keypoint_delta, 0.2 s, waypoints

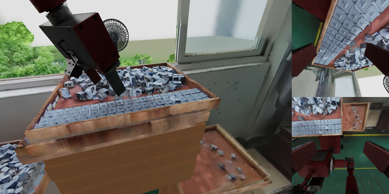R 190 -46 358, 0 100 0, 98 0 22, 92. L -98 131 307, 27 92 30, -74 0 68, 92. Base. Head -14 30. Camera 215, -1 49 87, 100 2 0

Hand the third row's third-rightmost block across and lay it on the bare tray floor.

R500500500496500499504500501 L500500500496499503503499497 B509502500 E501499
